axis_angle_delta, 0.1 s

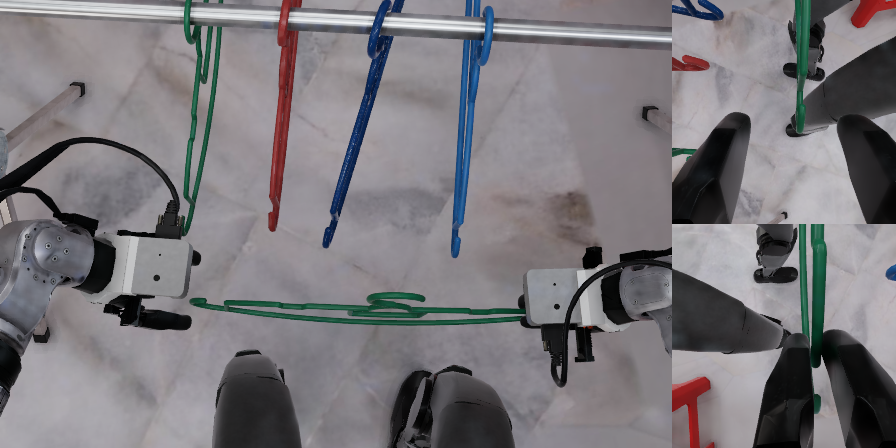R 208 -166 737, -5 60 -80, 100 9 1, 5. L 210 178 777, -5 -61 -79, -100 7 1, 49. Camera 92 26 1706, 20 1 -98, 5 -100 0

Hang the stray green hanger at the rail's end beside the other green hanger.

right position: 0.0 0.0 0.0; rotation: -0.80 -0.36 0.48 0.1; gripper: 0.0
left position: -0.5 -1.3 -0.7; rotation: 0.35 0.33 0.88 1.1; gripper: 4.9
